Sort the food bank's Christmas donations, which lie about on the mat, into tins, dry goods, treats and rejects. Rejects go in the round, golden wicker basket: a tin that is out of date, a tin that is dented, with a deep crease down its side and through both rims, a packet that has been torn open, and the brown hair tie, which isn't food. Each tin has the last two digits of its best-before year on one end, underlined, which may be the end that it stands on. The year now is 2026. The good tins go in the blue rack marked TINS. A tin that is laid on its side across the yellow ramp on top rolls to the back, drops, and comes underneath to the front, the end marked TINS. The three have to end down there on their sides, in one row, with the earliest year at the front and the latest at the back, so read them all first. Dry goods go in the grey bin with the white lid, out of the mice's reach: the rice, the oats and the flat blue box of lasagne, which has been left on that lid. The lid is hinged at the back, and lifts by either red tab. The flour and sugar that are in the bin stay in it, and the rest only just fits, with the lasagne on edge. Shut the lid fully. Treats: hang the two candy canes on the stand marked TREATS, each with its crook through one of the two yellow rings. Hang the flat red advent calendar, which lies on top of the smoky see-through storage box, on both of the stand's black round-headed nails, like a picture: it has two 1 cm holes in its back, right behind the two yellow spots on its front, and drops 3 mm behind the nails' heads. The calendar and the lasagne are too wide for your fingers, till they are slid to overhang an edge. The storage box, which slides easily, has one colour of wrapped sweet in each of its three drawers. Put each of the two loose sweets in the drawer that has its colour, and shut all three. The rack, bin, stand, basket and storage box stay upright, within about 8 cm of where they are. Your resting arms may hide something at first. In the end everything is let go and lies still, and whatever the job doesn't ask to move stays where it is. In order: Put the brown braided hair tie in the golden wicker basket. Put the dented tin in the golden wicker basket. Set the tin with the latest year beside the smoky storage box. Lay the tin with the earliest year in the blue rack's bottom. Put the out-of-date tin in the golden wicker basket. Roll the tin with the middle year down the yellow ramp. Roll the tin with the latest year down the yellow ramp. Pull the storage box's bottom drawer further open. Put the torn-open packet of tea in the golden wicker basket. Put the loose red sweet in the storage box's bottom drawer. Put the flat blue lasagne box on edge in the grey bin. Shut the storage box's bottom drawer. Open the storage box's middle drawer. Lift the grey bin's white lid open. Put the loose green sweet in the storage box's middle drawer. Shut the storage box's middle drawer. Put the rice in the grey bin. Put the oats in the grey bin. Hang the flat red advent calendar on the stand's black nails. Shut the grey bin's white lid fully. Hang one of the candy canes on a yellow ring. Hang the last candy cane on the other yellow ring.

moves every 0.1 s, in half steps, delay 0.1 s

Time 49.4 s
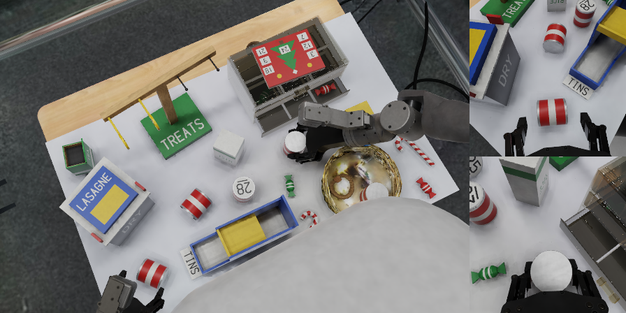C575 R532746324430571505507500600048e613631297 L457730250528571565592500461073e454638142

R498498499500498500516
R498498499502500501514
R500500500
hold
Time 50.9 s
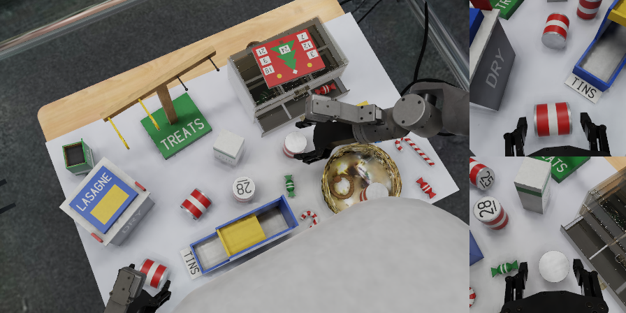C575 R534733322431572506509500600062e622621296 L459741254528571565592499461073e455645148

R452474471498516493500 L503520509
R436466462499516498500 L503522509
R439468460497516497500 L502514507
R439472459495516494500 L499506504
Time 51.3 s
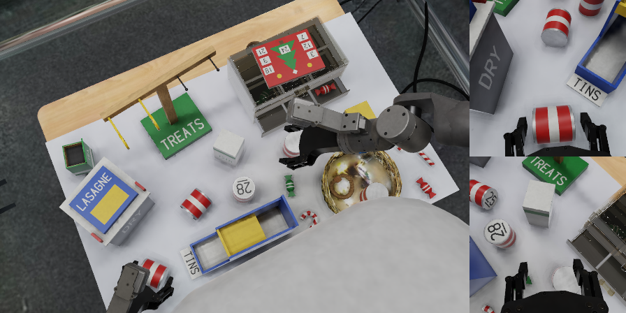C575 R526727318435575514520500598062e623619295 L459745255528571565592499461073e456648150

R436472455497516495500e489528495
R436476455497516495500e483538495
R436480449495518494500
R435482453495516496500
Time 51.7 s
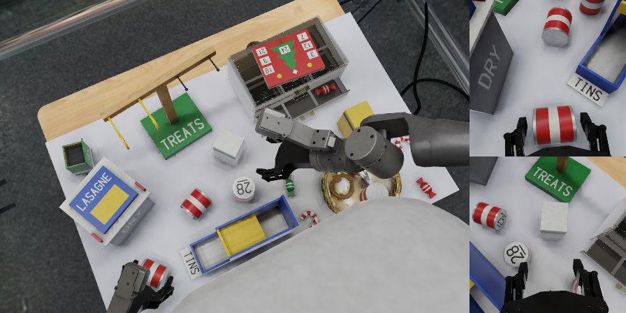C575 R515723311442578521533499594062e619625295 L459745256528571565592499461073e456648151

R433494452495516496500
R436506455497518495500
R435510451495516494500
R439518452494516494500
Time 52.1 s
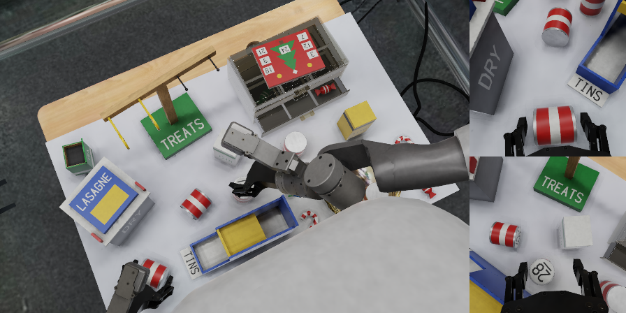C575 R503723302448581527545499589062e610636294 L459745256528571565592499461073e456648151

R439522459495516494500
R445522460495514494500e440566465
R465514472497508497500e463544470
R473512477497508497500
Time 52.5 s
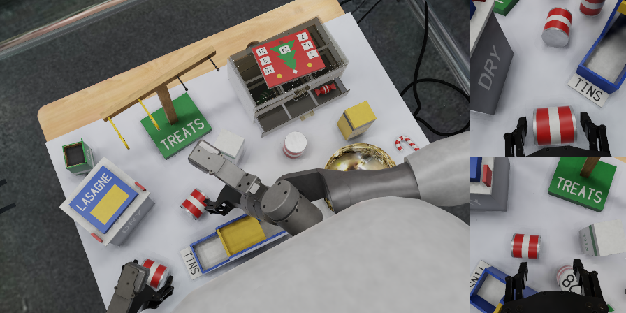C575 R492726295454584530554499584062e598648290 L459745256528571565592499461073e456648151

R476514484497510495500
R469510478494508498500
R478510483496506499500
R483508488499506498500
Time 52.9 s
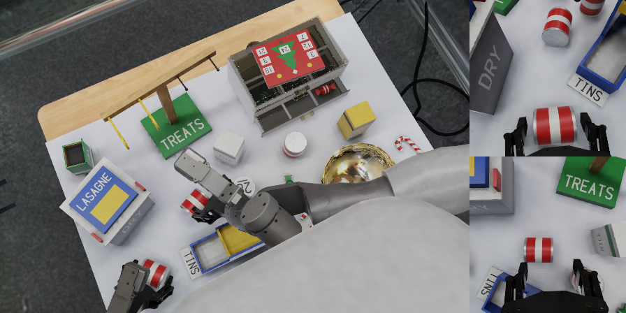C575 R487728292458585531559500581062e592653286 L459745256528571565592499461073e456648151

R486508490
R486506490498504499500
R488506492
R486504490499504498500
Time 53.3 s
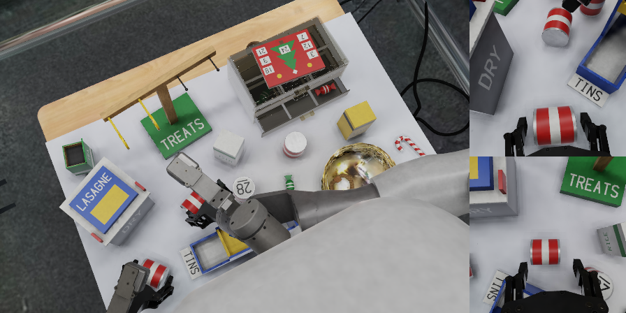C575 R484730290460586532561500579062e588656284 L459745256528571565592499461073e456648151

R490504493
R492504493
Re499506489
Re501504490
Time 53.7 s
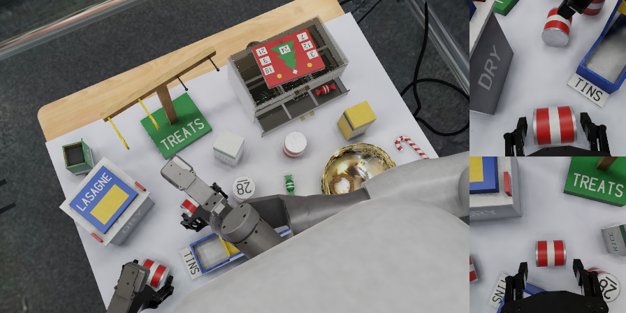C575 R482730289461586532563499578062e586657283 L459745256528571565592499461073e456648151

hold
hold
hold
R496524505498502499508 L500500500499498502460
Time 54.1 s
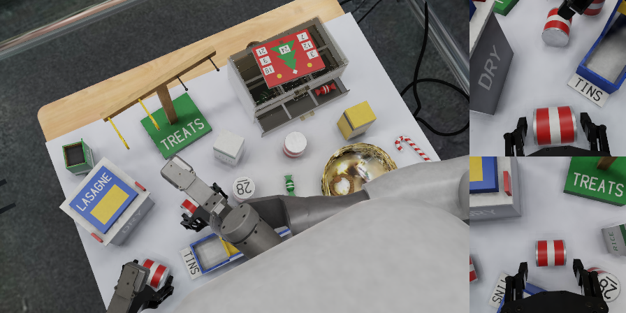C575 R482730289461586532563499578062e586658282 L459745256528571565592499461073e456648151

R493544508498502499508 L500500500499498502460
R495542511500502500506 L504498499500500500460
R496534507 L504498499501500498460
R494530506 L504498499501500498460
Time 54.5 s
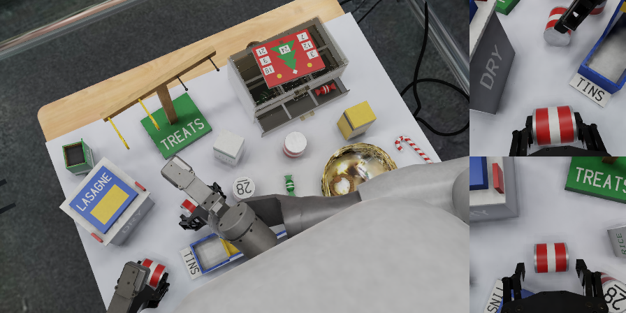C575 R481737290461587532564500577070e584658281 L459745256527571565592501461052e456648151

R496528507 L502498499500500500460
R496522507
R496512505
R497510503
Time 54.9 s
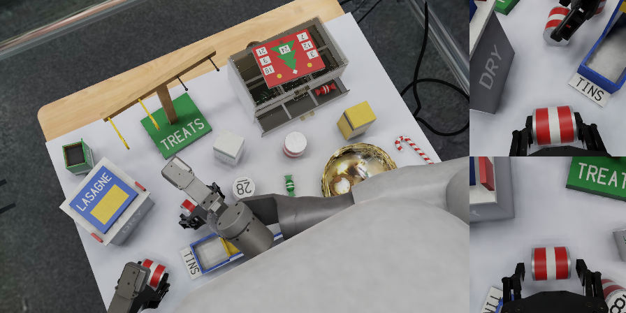C575 R481742291462587532564500577070e582659281 L459745256527571565592501461052e456648151

R495512503
R497514503
R495512503
R497512503
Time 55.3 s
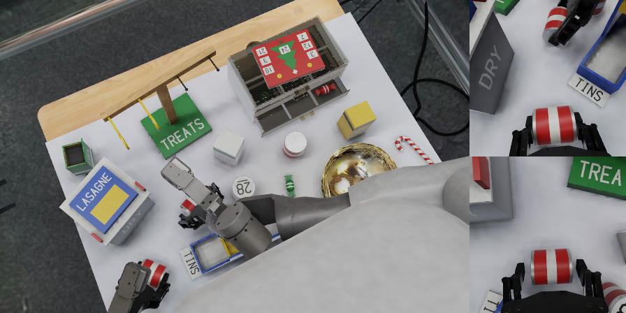C575 R480745291462587532564500577070e581659281 L459745256527571565592500461052e456648151

R497506503
hold
hold
hold
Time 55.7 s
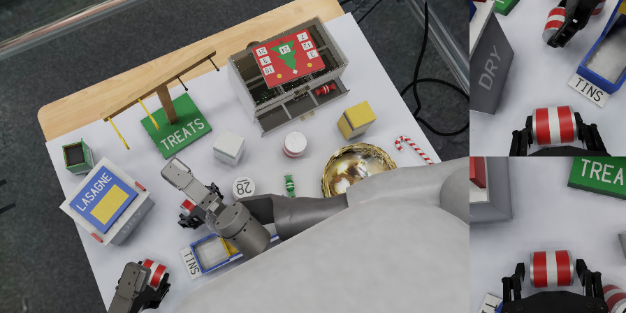C575 R480746291462587532564500577070e580659281 L459745256527571565592500461052e456648150

hold
R500500500500500500460
R500500500500500500460
R500500500500500500460
R500500500500500500460
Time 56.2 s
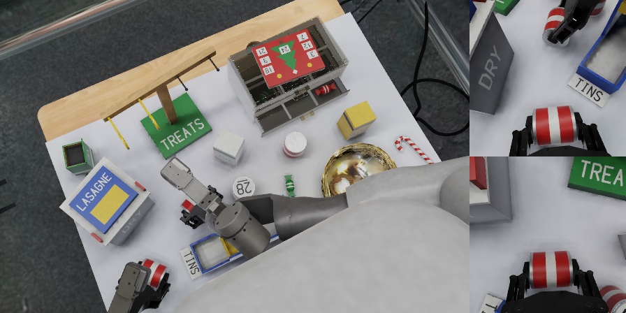C575 R480746292461587532564500577052e580659281 L459745256527571565592500461052e456648150

R500500500500500500460
R500500500500500500460
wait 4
R508452502500502500490 L506458502500502500490
R514406502500506500490 L511414504500504500490
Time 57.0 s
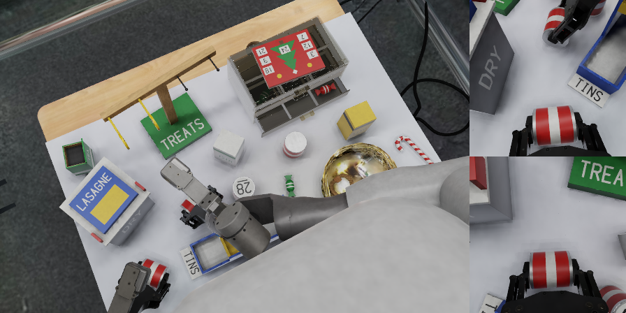C575 R480745291462587532564500577052e581659281 L459744256527571565592500461052e456648150

R545398512501518502490 L541408517502518499490
R577420515503528505490 L568428525502530499490
R586448514501530502490e577496461 L569452527503530497490
R573460508499526502490e562498456 L558464528503526497490
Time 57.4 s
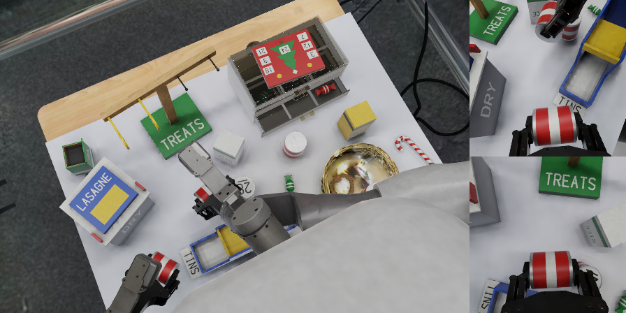C575 R491728295466586539574499567052e591657280 L468729259536570561587500450052e452644148

R567466506499524502490 L554474523502524499490
R548478508502516501490 L538480518502518501490
R546476508502516501490 L539480516502518501490
R557468511504520501490e544492465 L546476520502520499490
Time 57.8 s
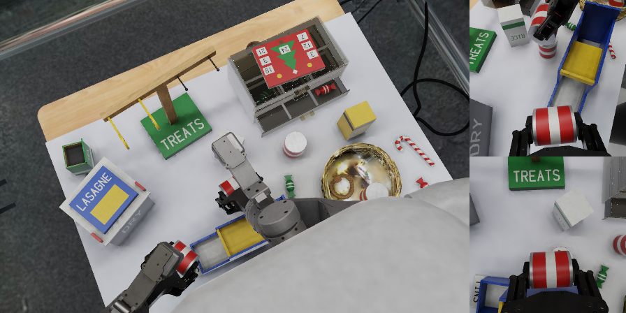C575 R502722296472585544583499555052e601656274 L477724262545570556578500438052e448646152

R569466513502524501490e551488457 L556472523503524497490
R549480504499516502490 L537480517502516499490
R550482509501516502490 L537480517502516501490
R561476512504522501490 L549478519500522500490
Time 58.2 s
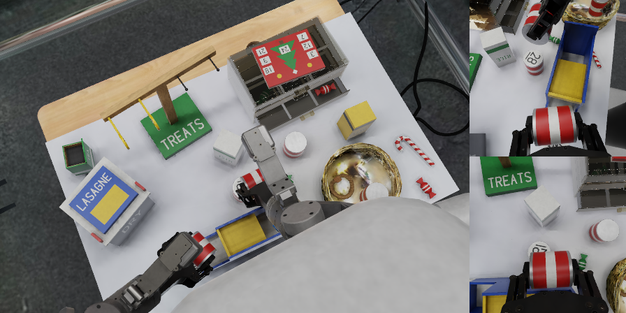C575 R513717298477584549590500544052e609654268 L486720266552569550570500428052e445649156

R573474514502526501490e544484453 L558470524502526499490
R548482506502516501490e530492451 L536478519502516499490
R553498506500516500490 L538478518502516499490
R564506509502520501490 L549476519501522498490
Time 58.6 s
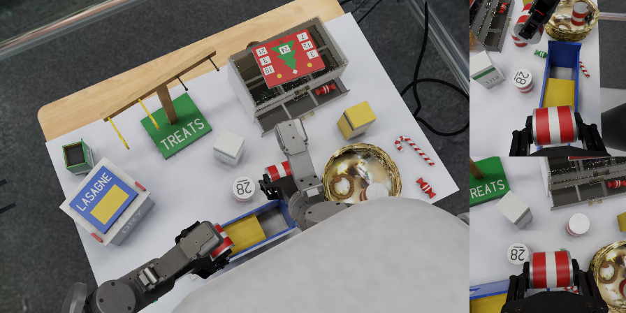C575 R524713300483583553595500530052e616651262 L494716269559568543559500419052e443653163

R577506515502524501490e539474460 L559470524503524497490
R550504507500514500490e524486457 L534482519502514499490
R551510505 L524506511500510500490
R558516509498498499490 L522524509500510500490
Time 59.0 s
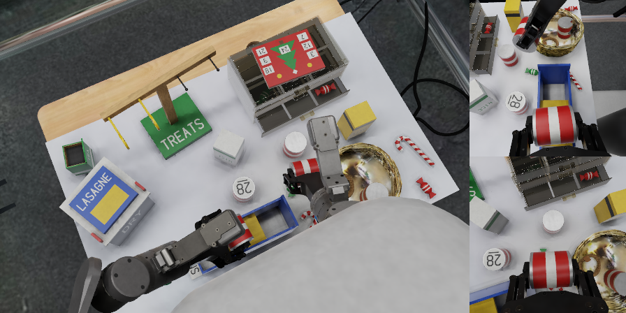C575 R536715303489583555598500519052e622646256 L503712273565567536549500413052e442657171

R575520515 L529526509500512500490
R553512512e535460494 L519518506500510500490
R553512510499490498490e537448501 L508508502
R564518509494482498490
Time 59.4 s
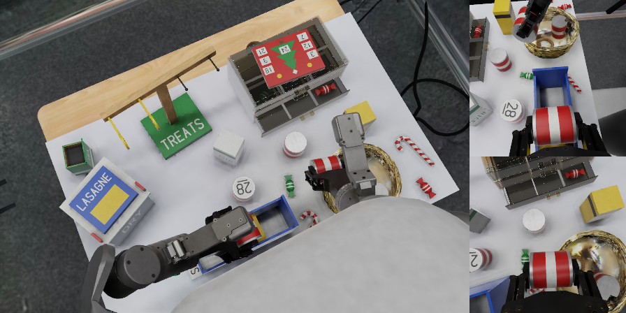C575 R546718305488583554598501521052e630637258 L507716274567567532543500410052e443659175

R579520514495480494490
R557514513497486495490
R553520510497484495490
R557528511496480499490
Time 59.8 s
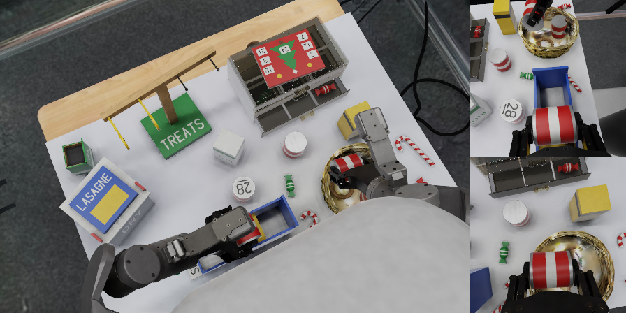C575 R557722306482585549594501533052e637623264 L507716274567567532543500410052e443659176

R575534515495478494490
R551546509497486495490
R524550505
R504548499
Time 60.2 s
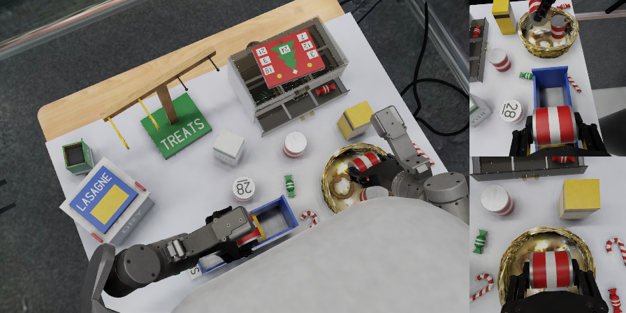C575 R568729308478587545590500544052e639615268 L507716274567567532543500410052e443659176

R501538502
R501526502
R500520500
R499518502
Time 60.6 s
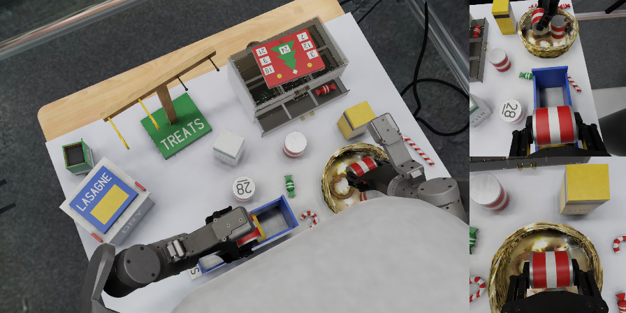C575 R568737308478587545590500544052e638621265 L507716274567567532543500410052e443659176

R499518502
R499514502
R500514500
R500514500
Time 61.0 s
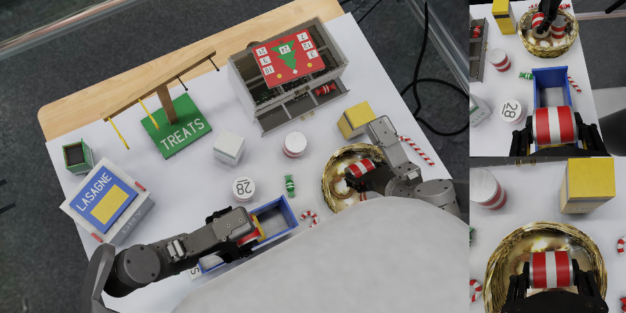C575 R568740308478587545590500544052e637624264 L507716274567567532543500410052e443659176

R500514500
R499508502
hold
hold
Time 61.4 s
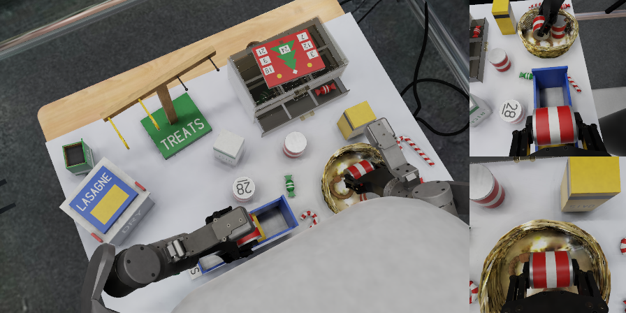C575 R568742308478587545590500544052e636626263 L507716274567567532543500410052e443659176

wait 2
L502506501
L501512498
L500510500
L500510500
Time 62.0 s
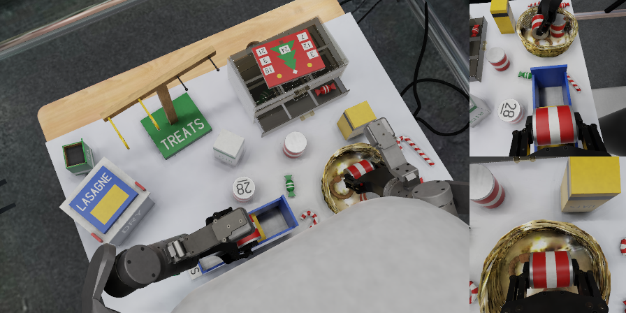C575 R568742308478587545590500544052e636626263 L507717274567567532543500410052e443659176

L502512499
L502510499
L502510499
L502514501
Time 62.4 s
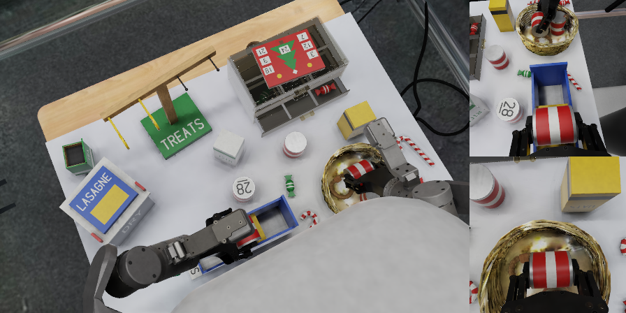C575 R568742308478587545590500544052e636626263 L507719274567567532543500410052e443659176

L502512501
L502510501
L502512501
L500510500
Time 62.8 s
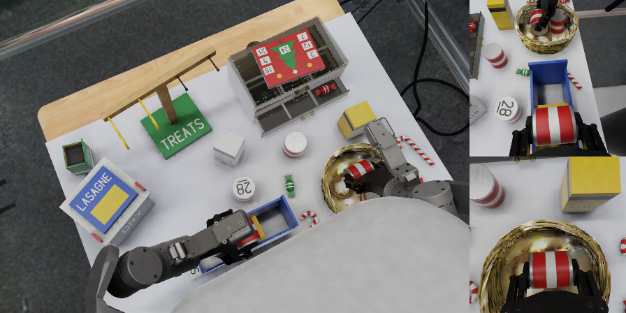C575 R568742308478587545590500544052e636626263 L507721273567567532543500410052e444660176

L500510500
L501512502
L501510502
L500500500
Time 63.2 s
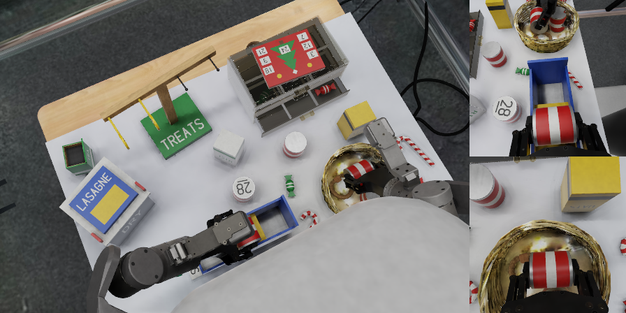C575 R568742308478587545590500544052e636626263 L507723274568567532542500409052e444660176

L500500500
hold
hold
hold
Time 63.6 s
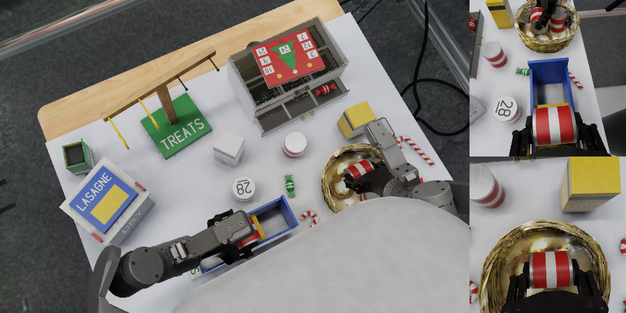C575 R568742308478587545590500544052e636626263 L507723274567567532543500410052e444660176

R500500500500500500514 L500500500500500500514
R500500500500500500508 L500500500500500500512
R500500500500500500507 L500500500500500500510
hold
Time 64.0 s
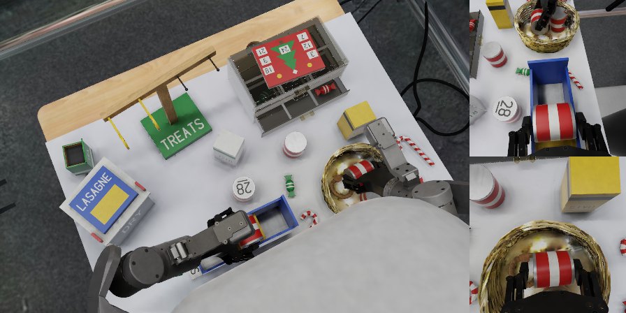C575 R568742309478587545590500544060e636626263 L507723274567567532543500410062e444660176

hold
hold
hold
hold
